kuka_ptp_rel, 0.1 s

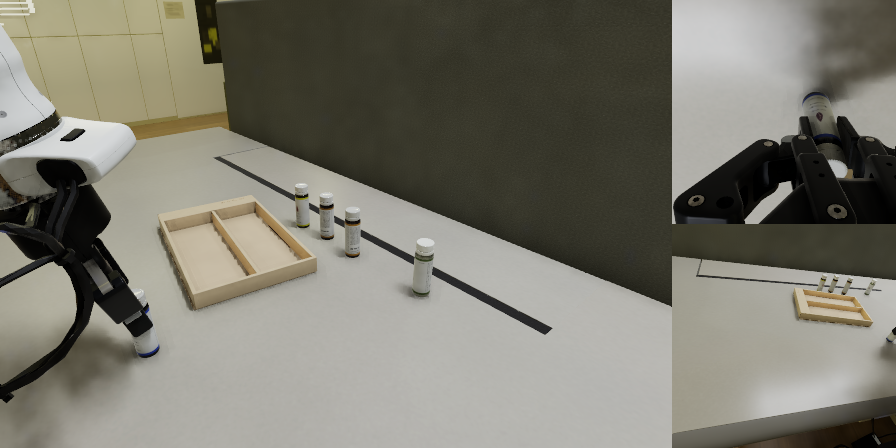R joints -33 24 25 -153 31 192 -44, 440 -102 50, 26 0 -96, 0 100 -1, 24. Camera 385 -513 334, 57 69 -44, 77 -64 -1

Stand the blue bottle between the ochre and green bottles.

PTP_REL {A1 0.97, A2 -1.42, A3 -0.73, A4 -0.08, A5 0.66, A6 -1.28, A7 0.25}
GRIP(0.2)
